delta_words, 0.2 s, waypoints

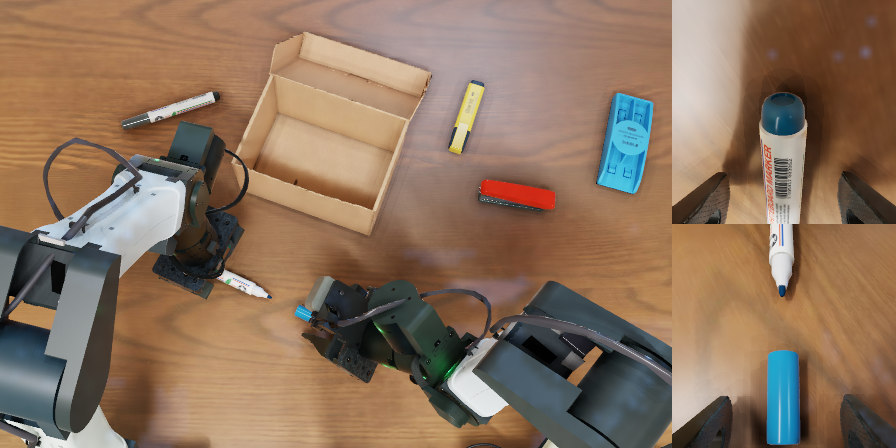R 4 900 177, -71 61 34, 43 -1 90, 51. L -136 900 242, 12 99 -8, 42 2 91, 52. Camera 914, 3 95 32, 100 -3 0

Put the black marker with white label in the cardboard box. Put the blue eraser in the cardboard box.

R up 6 near 1 tipnear 1 tipright 1 open 1 L right 1 up 10 away 2 tipaway 0 open 1
